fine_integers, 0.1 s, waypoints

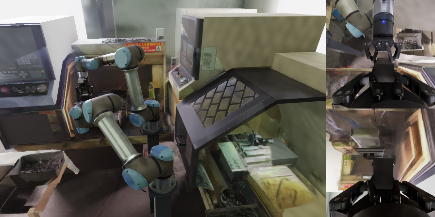R -515 470 509, 0 98 -21, -100 0 0, 52. L -515 480 541, -1 -21 -98, -100 1 1, 52. Camera -108 -1063 1223, 13 88 -47, 99 -14 0
-51522,47047,50936,-13642,13669,10983,5242,-51465,48004,54072,20984,-21172,2131,5239

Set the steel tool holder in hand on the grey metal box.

-51131,48479,51156,-12856,12879,11526,1210,-51022,48903,54399,21607,-21753,1072,1248
